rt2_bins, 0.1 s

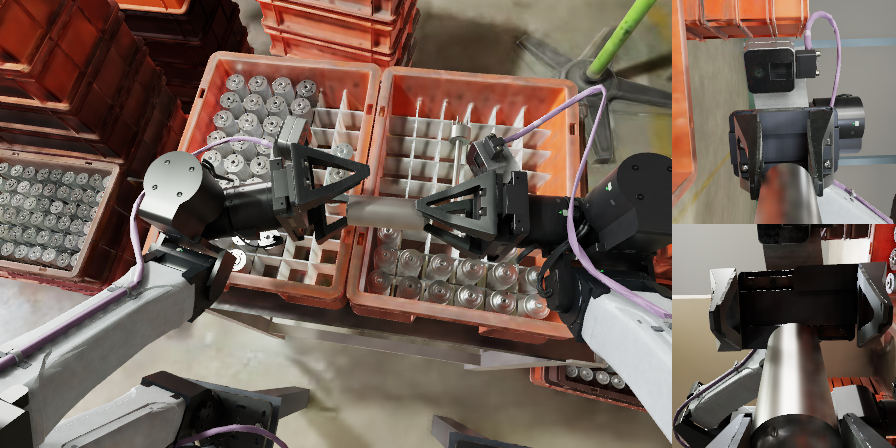R 267 -44 251, -5 100 0, -1 0 -100, 34. L 285 33 248, 30 -95 1, -3 1 100, 87. Camera 94 -15 666, 33 15 -93, 17 -98 -10

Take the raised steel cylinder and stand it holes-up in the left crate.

0 128 128 128 128 128 128 204 128 128 128 128 128 128 8
